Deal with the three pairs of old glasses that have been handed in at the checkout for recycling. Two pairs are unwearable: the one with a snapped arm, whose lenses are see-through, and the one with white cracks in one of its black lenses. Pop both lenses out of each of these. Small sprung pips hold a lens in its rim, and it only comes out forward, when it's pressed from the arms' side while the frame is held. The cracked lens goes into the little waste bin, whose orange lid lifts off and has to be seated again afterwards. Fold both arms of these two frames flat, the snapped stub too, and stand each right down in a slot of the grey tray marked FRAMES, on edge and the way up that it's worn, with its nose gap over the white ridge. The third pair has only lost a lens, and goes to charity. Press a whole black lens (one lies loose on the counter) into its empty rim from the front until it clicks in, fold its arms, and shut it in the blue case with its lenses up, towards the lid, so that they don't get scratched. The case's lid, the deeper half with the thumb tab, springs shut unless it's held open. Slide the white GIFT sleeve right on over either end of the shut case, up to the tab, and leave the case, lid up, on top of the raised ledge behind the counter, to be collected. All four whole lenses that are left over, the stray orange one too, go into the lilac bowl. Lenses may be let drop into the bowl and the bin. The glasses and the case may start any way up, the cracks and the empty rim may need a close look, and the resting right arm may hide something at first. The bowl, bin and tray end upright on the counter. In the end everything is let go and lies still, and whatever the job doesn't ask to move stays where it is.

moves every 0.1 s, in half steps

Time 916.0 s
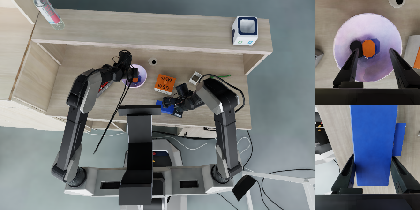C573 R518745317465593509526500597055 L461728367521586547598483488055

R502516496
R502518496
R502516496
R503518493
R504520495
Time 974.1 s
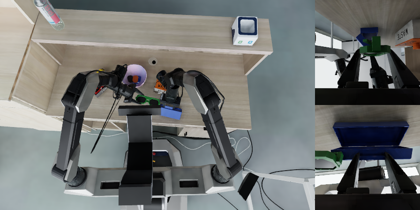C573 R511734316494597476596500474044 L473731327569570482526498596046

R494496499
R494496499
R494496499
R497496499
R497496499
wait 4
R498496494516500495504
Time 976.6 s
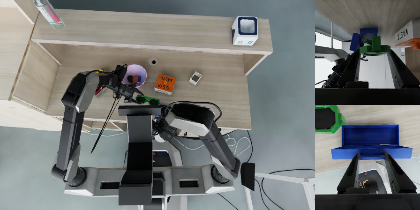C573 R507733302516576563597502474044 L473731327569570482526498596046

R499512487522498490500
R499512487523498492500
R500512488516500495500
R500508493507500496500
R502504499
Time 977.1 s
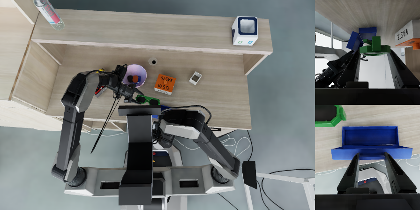C573 R506734300518567572597501475044 L473731327569570482526498596046

R503504501
hold
hold
L517502494497500499490
L536506489
L559508481496502500490
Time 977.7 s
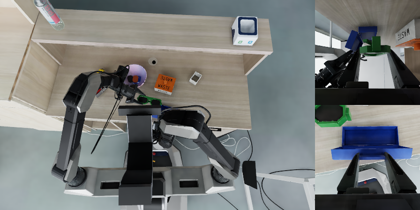C573 R506734300518566573597501475044 L477731326569570482525501597046

L573510477
L579508478496502500490
L551504484
L550504485497504499490
L552508488
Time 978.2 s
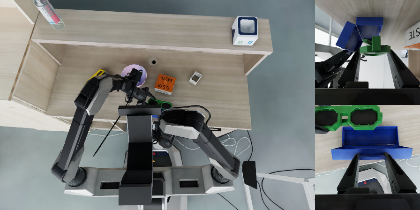C573 R506734300518566573597501475044 L491733322568570479525505597046

L559506484497502499490
L551506479
L536504489497502499490
L521510489
L511514488
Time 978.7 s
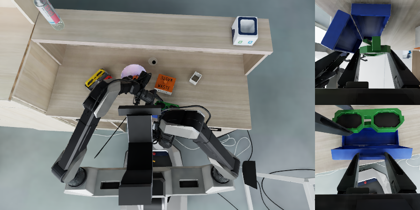C573 R506734300518566573597501475044 L500735319568569477526507596046

L507514486
L506514487
L506512487
L505510490
L505510492
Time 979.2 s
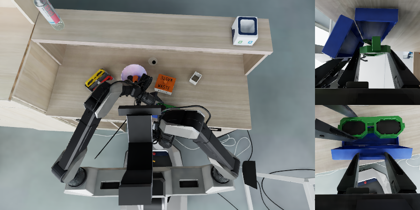C573 R506734300518566573597501475044 L501738317568569477526507596046

L502512496
L501508497
L501504497
hold
hold
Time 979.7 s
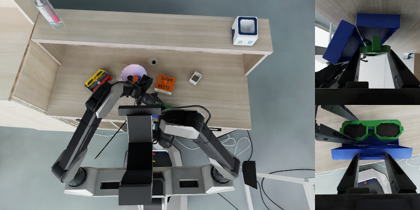C573 R506734300518566573597501475044 L501740316568569476526507596046

hold
L500506500498498501490
L500512500
L500512500
L500516500
L498516501
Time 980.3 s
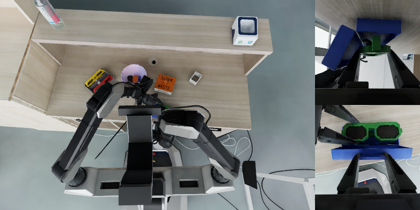C573 R506734300518566573597501475044 L501742316568569476526508596046

L499512503
L498512504
L498514504
L498512504
L499510503
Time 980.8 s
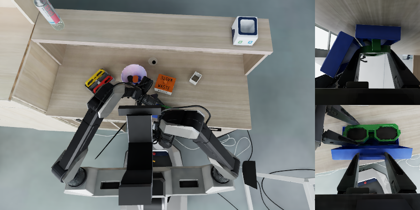C573 R507734300518566573597501475044 L501744316568569476526508596046

L500500500
hold
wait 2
L497502499
L496500500501500502490
L496506500
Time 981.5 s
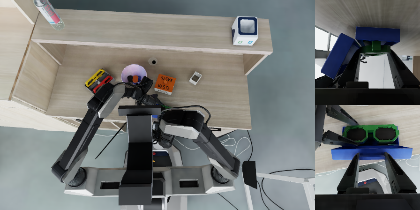C573 R507734300518566573597501475044 L501744316568570477525508596046

L498510501
L498508501
L498506501
hold
hold
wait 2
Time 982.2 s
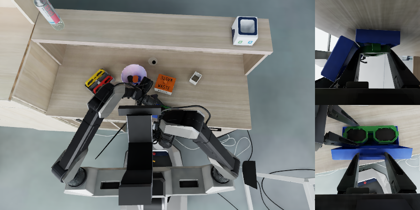C573 R507734300518566573597501475044 L501745316568570477525508596046

hold
hold
hold
hold
L500500500498500501514
L500500500498500501508
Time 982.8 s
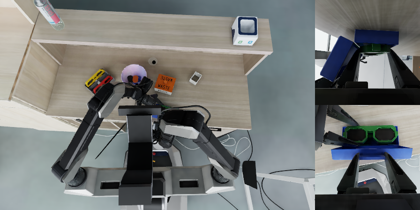C573 R507734300518566573597501475044 L501745317568570477525507596050

L500502500501500502506
hold
hold
hold
L502488499
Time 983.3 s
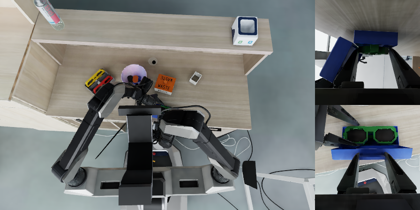C573 R507734300518566573597501475044 L501746317568570477525507597054

L501476502
L506446517
L514418536
L493406559518508495500
L468408568533514493500
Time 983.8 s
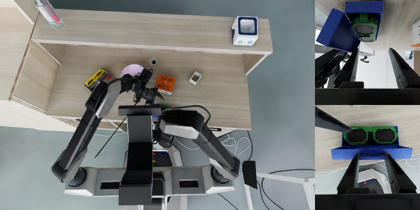C573 R507734300518566573597501475044 L499732323566572478530501595054

L429422574544516495500
L403432574556520498500
L394436568556520498500
L397436566554520496500
L422450549541514497500
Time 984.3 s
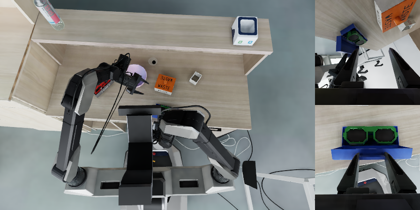C573 R507734300518566573597501475044 L477717339566575499548459578054

L446464534528508499500
L476482515515506498500
L493494504
hold
L503498501
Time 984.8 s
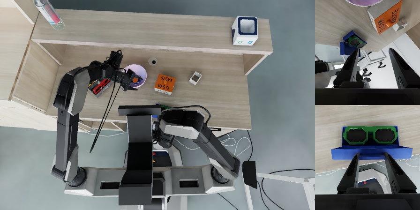C573 R507734300518566573597501475044 L472714342566575504550452572054

L503496501
L503496501
hold
hold
R502496506485500502509
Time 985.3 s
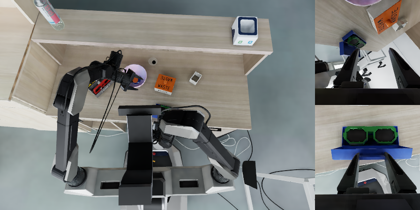C573 R507734300518567572597501475044 L472714342566575504550452572054

R504492514469500508500
R506486525464502511500
R508482531466504510500
R508484531468504509500
R508486531468502509500
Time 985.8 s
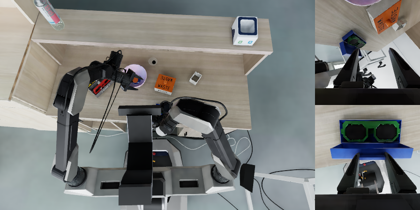C573 R507733303512588547597500475044 L472714342566575504550452572054

R509488530466502510500
R509490530466502510500
R509494530466502510500
R509496530468504509500
R509498530468504509500
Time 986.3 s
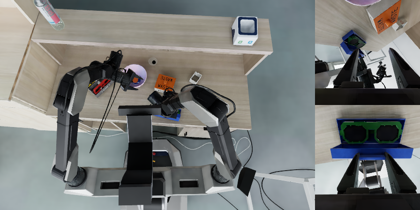C573 R509732308503599516597501475044 L472714342566575504550452572054

R509500530467502507500
R509502530465502508500
R508504528465502508500
R508508528465502508500
R508512528465500508500
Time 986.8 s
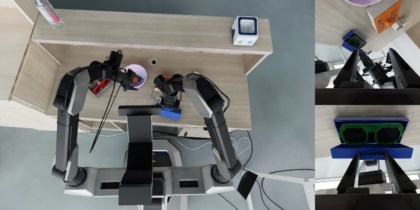C573 R510732313495599484597501474044 L472714342566575504550452572054

R512522533479500504500
R511530536491502501500
R508528528
R507526519
R506524513
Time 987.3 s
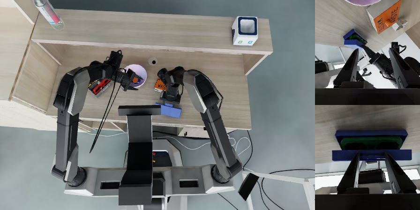C573 R512736321493597478596501473044 L472714342566575504550452572054

R505522508
R504520507
R505518504
R505518504
R505518504
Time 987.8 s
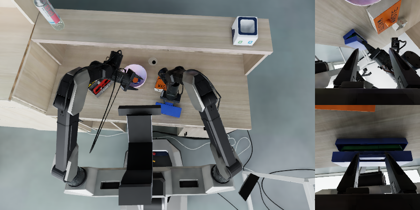C573 R512740323493597478596501473044 L472714342566575504550452572054

R504514502
R503508501
R502504499
R502504499
hold
hold
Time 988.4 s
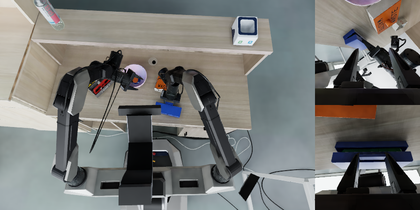C573 R512741323493597478596501473044 L472714342566575504550452572054

hold
hold
hold
R502500499497500499516
R502500499497500499516
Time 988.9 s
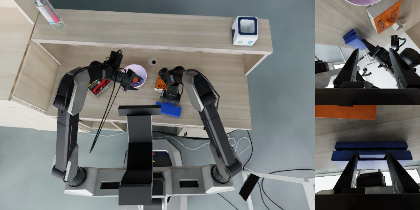C573 R513742323493597477596501474055 L472714342566575504550452572054

R502500499500500500509
hold
hold
hold
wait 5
R499490503 L503502498509506499500
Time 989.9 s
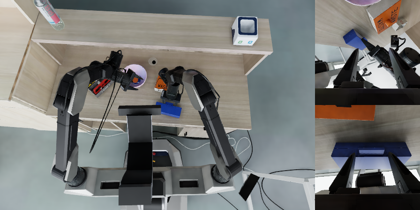C573 R513742323493597477596501474059 L472714342566575505550451571054

R500480504 L506502494518514498500
R508462516505502497500 L514506484533528493505
R514448529514504496500 L521508477546540490505
R533452548536510486500 L524514471548544490507
R550462560554514477500 L524516471550544489505
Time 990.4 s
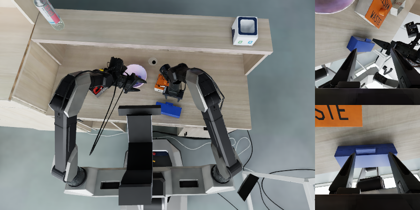C573 R518735330502600493595496469059 L476715339574566510562427528061

R557472559558516475505 L522520472550544489506
R558478558558518475505 L519524471550544489500
R559490555559516474505 L522526472549544488506
R559500555559516474500 L521532470547542489505
R561514551557516473500 L521538470547542492507
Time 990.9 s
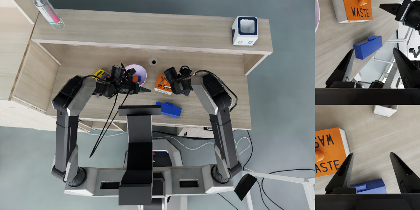C573 R533732345528586543588495453066 L481719334584553508552422465070

R561522551557518473500 L521540470548544490505
R564536549554518473500 L522542472548544490506
R564550545549518473500 L522544472548544490505
R550550527535514480500 L523546473547544489505
R536546515522510486500 L524548475547544489500
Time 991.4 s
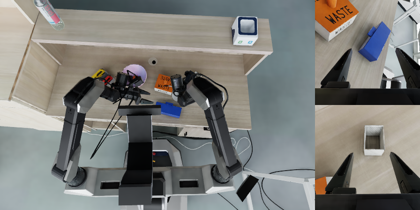C573 R546738357550553568580500441066 L487728328590544495520450416079

R516528506510504494500 L524550475548544490500
R507514500 L523552473548544490500
R504502500 L523554473548542490500
R504498502 L522556474546542490500
R502498503 L519544478533532493500
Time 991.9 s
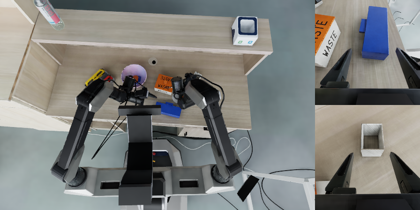C573 R548741358552551569580500440066 L492740322589542480481494402080

R502498503 L515534486521520496500
L509518492509512499500
L505506497
hold
hold
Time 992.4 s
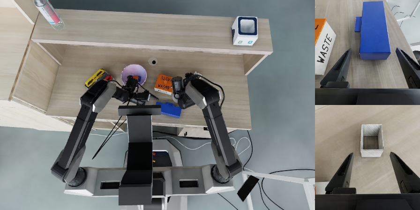C573 R548741358552551569580500440066 L493743321588542477474501403080

L501502497
hold
hold
hold
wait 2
R511508510 L514508496
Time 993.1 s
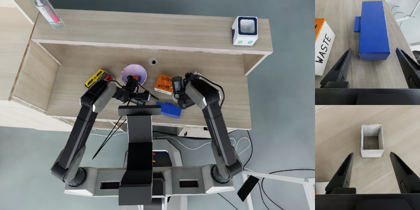C573 R548741358552550569580500440066 L494743321588542477474500403080

R520514520498500501500 L525516491
R525518524 L533520488502500499500
R522520519 L530518491
R516520514497500502500 L523514495
R513516509 L518510498
